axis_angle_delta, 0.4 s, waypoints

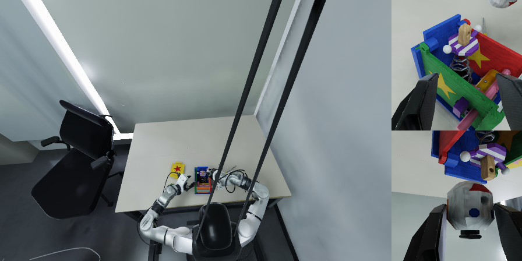R 352 -35 187, 63 33 -70, -46 89 -1, 36. L 324 77 147, 54 -76 -36, -80 -60 7, 48. Camera -77 75 1094, 65 -4 -76, -9 -100 -2

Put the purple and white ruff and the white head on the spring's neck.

right position: 1.9 3.6 -1.0; rotation: 0.09 0.21 -0.97 1.5; gripper: 2.1
left position: -1.2 0.4 0.1; rotation: -0.71 -0.70 -0.08 24.3; gripper: 4.7
